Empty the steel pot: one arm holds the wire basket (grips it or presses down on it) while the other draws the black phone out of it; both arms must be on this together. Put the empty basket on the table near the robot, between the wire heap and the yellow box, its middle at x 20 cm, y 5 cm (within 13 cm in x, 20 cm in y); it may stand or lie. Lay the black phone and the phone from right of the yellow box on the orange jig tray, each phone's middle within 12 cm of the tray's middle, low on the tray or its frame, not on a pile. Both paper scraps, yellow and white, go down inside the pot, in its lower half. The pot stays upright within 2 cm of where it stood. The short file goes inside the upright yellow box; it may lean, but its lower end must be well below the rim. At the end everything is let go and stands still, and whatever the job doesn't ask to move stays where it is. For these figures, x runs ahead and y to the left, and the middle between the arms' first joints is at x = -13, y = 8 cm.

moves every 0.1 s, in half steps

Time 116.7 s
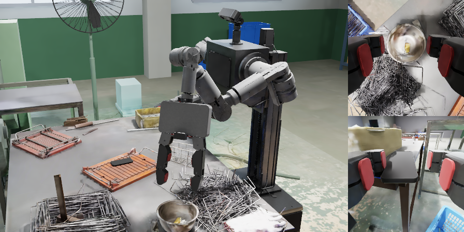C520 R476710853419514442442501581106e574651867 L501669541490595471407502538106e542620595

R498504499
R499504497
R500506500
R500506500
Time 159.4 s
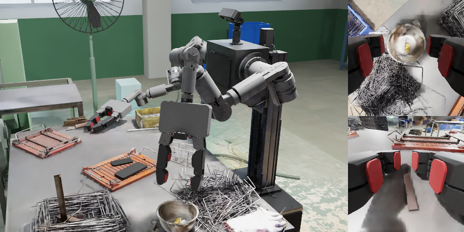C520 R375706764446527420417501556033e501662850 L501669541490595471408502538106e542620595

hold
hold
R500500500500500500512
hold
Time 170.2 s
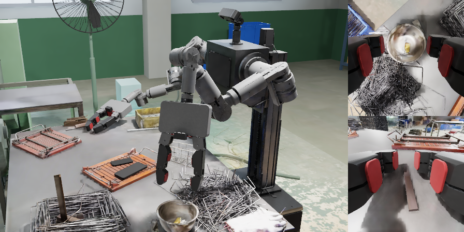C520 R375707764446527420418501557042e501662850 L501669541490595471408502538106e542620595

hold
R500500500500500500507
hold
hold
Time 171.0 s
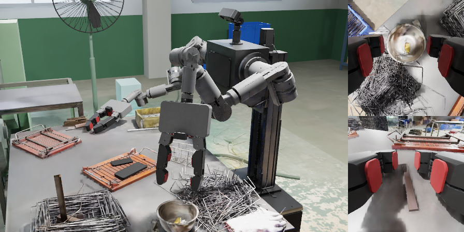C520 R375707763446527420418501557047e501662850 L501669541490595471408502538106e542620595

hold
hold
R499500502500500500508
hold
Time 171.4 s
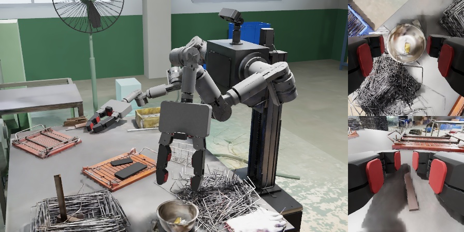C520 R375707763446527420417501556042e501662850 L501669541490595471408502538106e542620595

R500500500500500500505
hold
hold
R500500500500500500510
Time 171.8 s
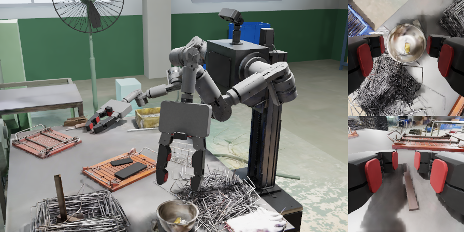C520 R375707764446527420417501556049e501662850 L501669541490595471408502538106e542620595

hold
hold
R500500500500500500511
hold
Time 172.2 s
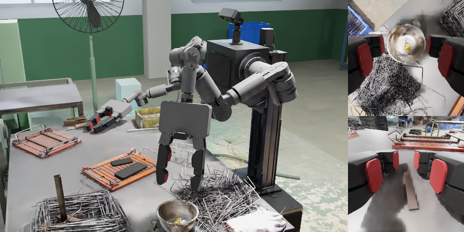C520 R375707764446527420417501556041e501662850 L501669541490595471408502538106e542620595

hold
R500500500500500500511
hold
hold
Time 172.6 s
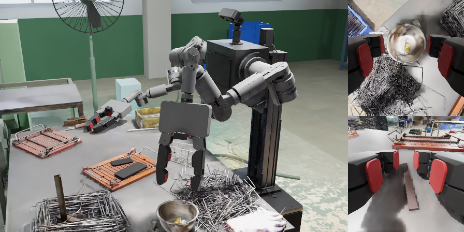C520 R375707764446527420418501557046e501662850 L501669541490595471408502538106e542620595

R500500500500500500505
hold
R500500500500500500507
hold
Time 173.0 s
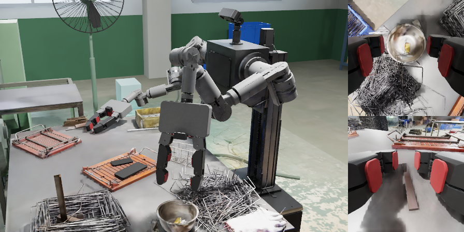C520 R375707764446527420418501557042e501662850 L501669541490595471408502538106e542620595

hold
R500500500500500500508
hold
hold
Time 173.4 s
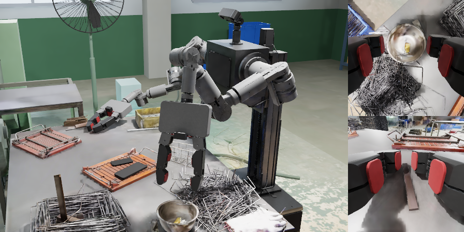C520 R375707764446527420418501557042e501662850 L501669541490595471408502538106e542620595

R500500500500500500508
hold
hold
R500500500500500500511
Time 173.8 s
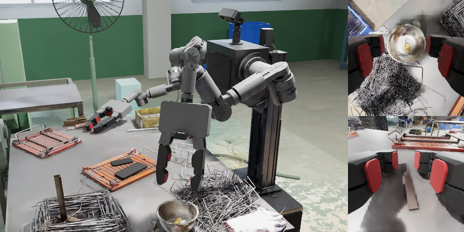C520 R375707764446527420418501557047e501662850 L501669541490595471408502538106e542620595

hold
hold
R500500500500500500510
hold
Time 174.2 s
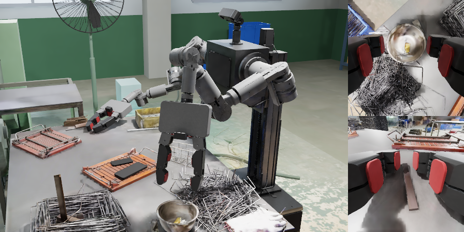C520 R375707764446527420418501557042e501662850 L501669541490595471408502538106e542620595

hold
R500500500500500500506
hold
R500500500500500500507
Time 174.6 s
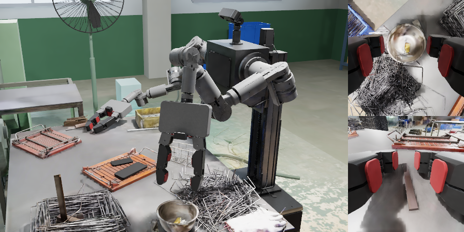C520 R375707764446527420418501557049e501662850 L501669541490595471408502538106e542620595

hold
hold
R500500500500500500509
hold
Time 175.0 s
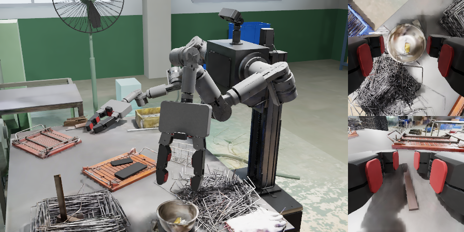C520 R375707764446527420418501557040e501662850 L501669541490595471408502538106e542620595

hold
R500500500500500500512
hold
hold
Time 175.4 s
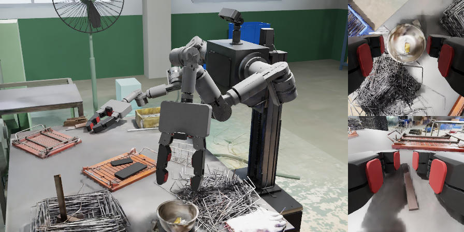C520 R375707764446527420418501557045e501662850 L501669541490595471408502538106e542620595

R500500500500500500508
hold
R500500500500500500505
R500500500500500500505
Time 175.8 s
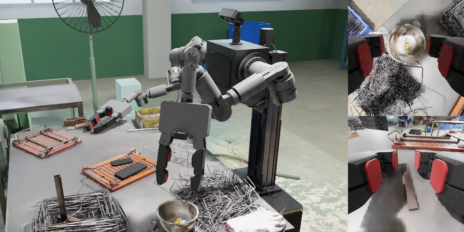C520 R375707764446527420418501557043e501662850 L501669541490595471408502538106e542620595

R500494500
R500490500500500500506
R500494500500500500493
R499498502500500500493
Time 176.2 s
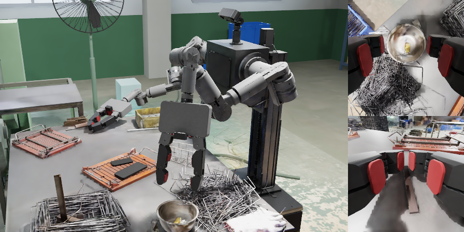C520 R376705763446527420417501556032e501661850 L501669541490595471408502538106e542620595

R499500502500500500493
R500500500500500500493
R500500500500500500494
R500500500500500500493
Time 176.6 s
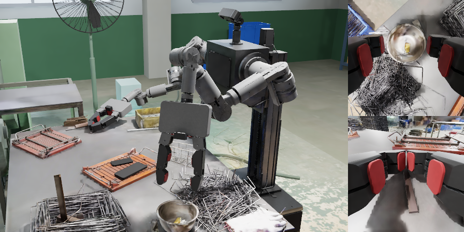C520 R375705763446527420417501556016e501661850 L501669541490595471408502538106e542620595

R500500500500500500496
R500500500500500500493
R500500500500500500496
hold
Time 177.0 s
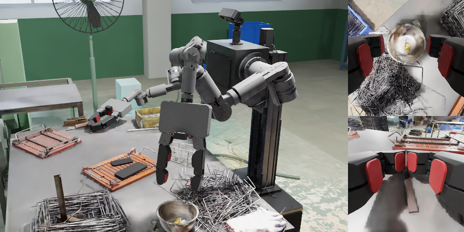C520 R375705763446527420417501556002e501661850 L501669541490595471408502538106e542620595

hold
R500500500500500500507
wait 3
R500502500
R500504500
R500506500
R500506500
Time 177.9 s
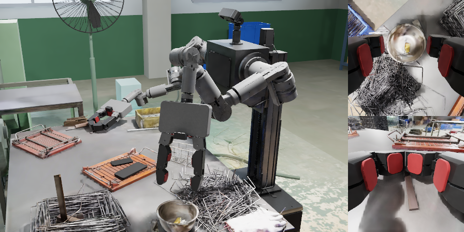C520 R376707764446528420417501556001e501662850 L501669541490595471408502538106e542620595

R500504500
R500504500
hold
R501502498
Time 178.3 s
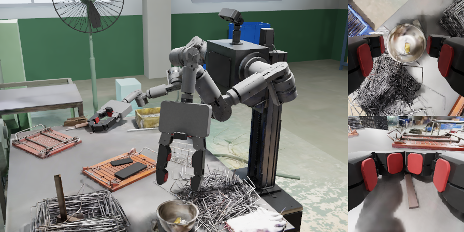C520 R376708764446528420417501556001e501662849 L501669541490595471408502538106e542620595

R501504498
R500504500
R500504500
R500504500
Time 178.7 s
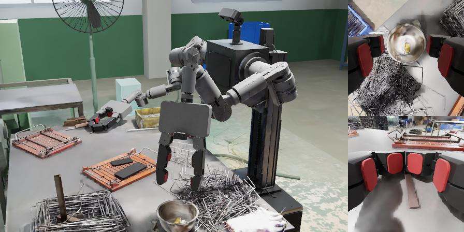C520 R376708764446527420417501556001e501662849 L501669541490595471408502538106e542620595

R500500500
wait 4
R500502500
R498504495
R495502490
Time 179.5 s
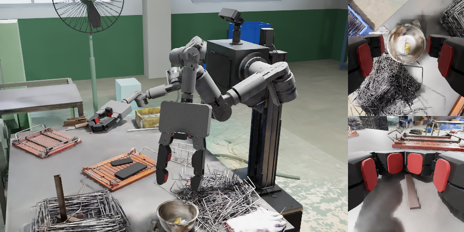C520 R375708763446527420417501556001e500662848 L501669541490595471408502538106e542620595

R492502480
R490502475500498500500
R490502475
R492500476
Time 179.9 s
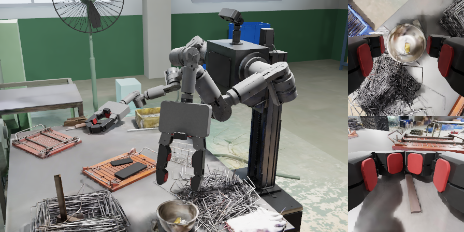C520 R373708758447527420417501555001e498661845 L501669541490595471408502538106e542620595

R493500478502498501500
R492504482
R494504483
R494500483
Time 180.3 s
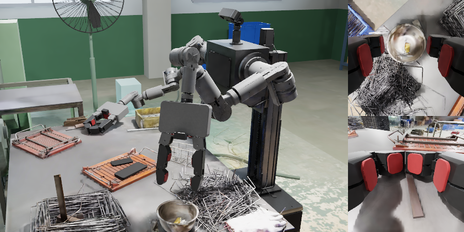C520 R372708754447527419416501555001e495661842 L501669541490595471408502538106e542620595

R495500485501498498500
R496500492
R497500490
R495502490
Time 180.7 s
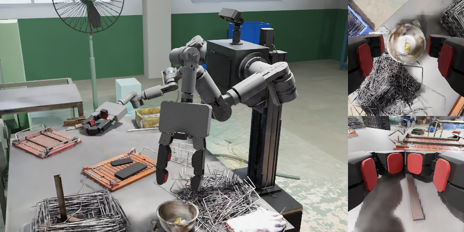C520 R371708752448528419416501554001e494660841 L501669541490595471408502538106e542620595

R498502489
R497502490
R496502492
R496502492
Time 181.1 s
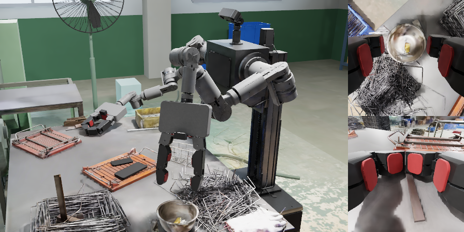C520 R370708750448528419416501554001e493660839 L501669541490595471408502538106e542620595

R498500495
R498500495
R498502495
R498502493
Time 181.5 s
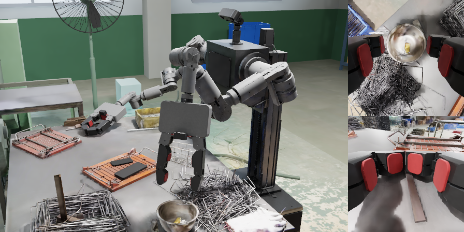C520 R369708749448528419416501554001e492660838 L501669541490595471408502538106e542620595

R498500495
R500500496
R500500496
R498502495e491494490
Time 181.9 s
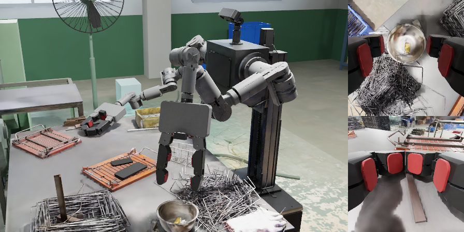C520 R369708748448528419416501554001e492660838 L501669541490595471408502538106e542620595

R498502495500498500500e489494490
R500502496
R498498495
R498500495
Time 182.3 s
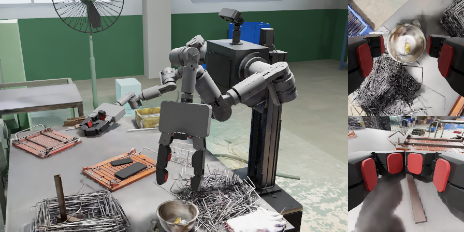C520 R368708747449528419416501554001e491659836 L501669541490595471408502538106e542620595

R500502496
R499502497
hold
hold
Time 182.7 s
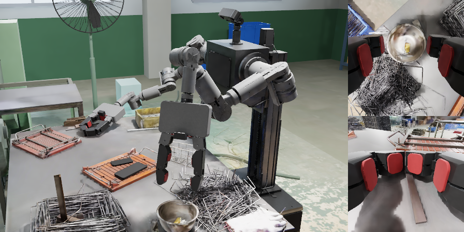C520 R368708747449528419416501554001e490659836 L501669541490595471408502538106e542620595

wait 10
R500496500
R500494500
R501488503
R500482504
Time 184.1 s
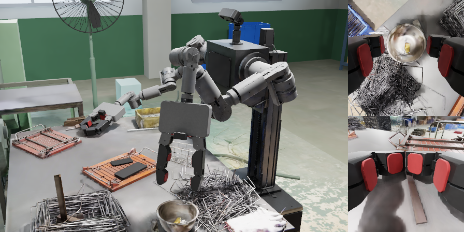C520 R369706747449528419415501553001e491659837 L501669541490595471408502538106e542620595

R502484511500500500540
R506488519499500502540
R511492528497500501540
R514498533497500501540
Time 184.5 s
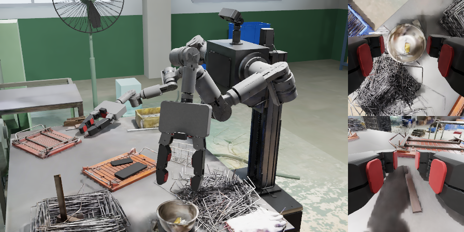C520 R370705751449528418415501553071e493660841 L501669541490595471408502538106e542620595

R515498535497500501540
R515498535497500501526
R512500530497500501510
R510500529
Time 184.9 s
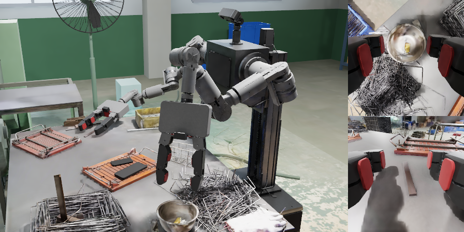C520 R373705757449526418415501553106e495660844 L501669541490595471408502538106e542620595

R508500520
R506500513
R502498505
hold
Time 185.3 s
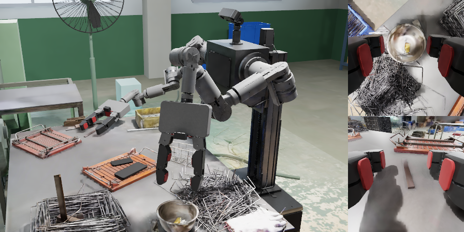C520 R374705760449526418415501553106e496660846 L501669541490595471408502538106e542620595

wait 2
R499502502
R499504502497500501500
R500504500
R500504500
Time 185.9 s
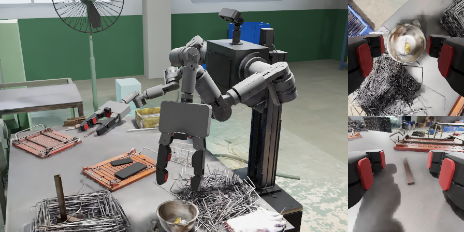C520 R375707761449525418415501553106e496660845 L501669541490595471408502538106e542620595

R498504499
R498502499
hold
R500504500
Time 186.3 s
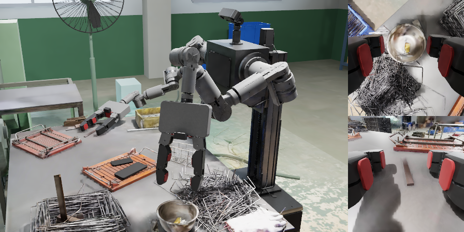C520 R374707761449525418415501553106e495660844 L501669541490595471408502538106e542620595

R500504500
R500504500
hold
R500504500
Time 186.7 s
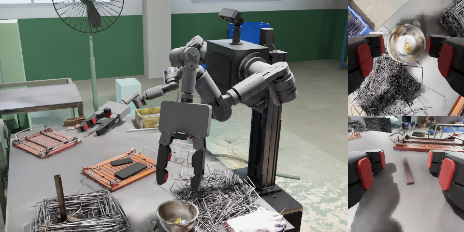C520 R374707761449525418415501553106e495660844 L501669541490595471408502538106e542620595

R500506500
R500504500
R500504500
R500506500
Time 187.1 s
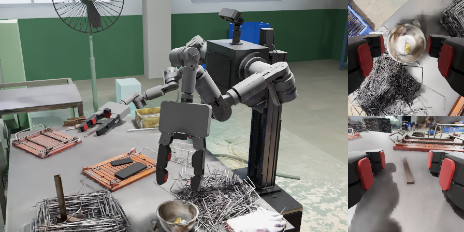C520 R374708761449524418415502553106e495660843 L501669541490595471408502538106e542620595

hold
R500500500
hold
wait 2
R500498500499500497495
